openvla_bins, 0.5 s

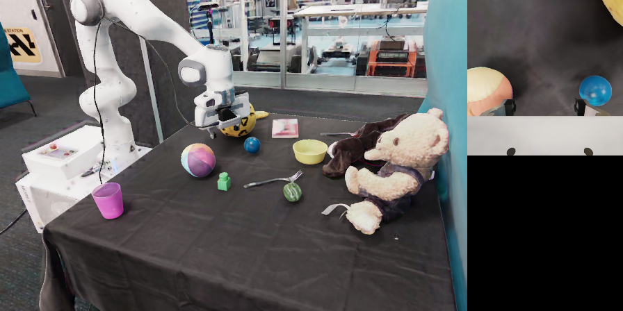R -29 -85 1123, 7 88 47, 84 -31 46, 80. Camera 571, -7 -88 -47

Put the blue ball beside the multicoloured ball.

161 126 153 132 175 154 255
